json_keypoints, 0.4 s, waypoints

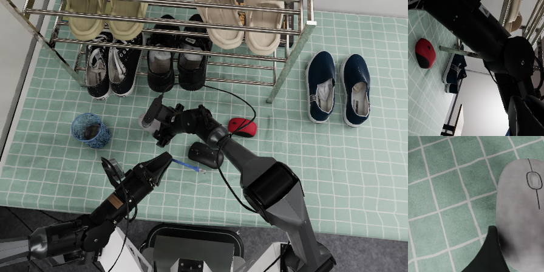R 349 136 44, 14 55 -82, 95 -31 -4, 57. L 211 78 227, 79 -59 -16, 19 0 98, 6. Camera 75 -18 869, 30 2 -95, 10 -100 1
{"right": {"points": [331.6, 70.3, 142.8, 312.4, 147.9, 45.4, 385.5, 124.1, 42.4]}, "left": {"points": [115.9, 148.6, 245.5, 213.7, 78.0, 239.3, 208.7, 78.1, 214.0]}}

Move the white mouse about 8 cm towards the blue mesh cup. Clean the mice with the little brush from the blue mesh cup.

{"right": {"points": [330.4, 70.7, 121.1, 330.6, 141.0, 22.1, 365.6, 129.5, 20.9]}, "left": {"points": [115.9, 148.6, 245.5, 213.1, 78.0, 236.5, 209.3, 78.1, 216.8]}}
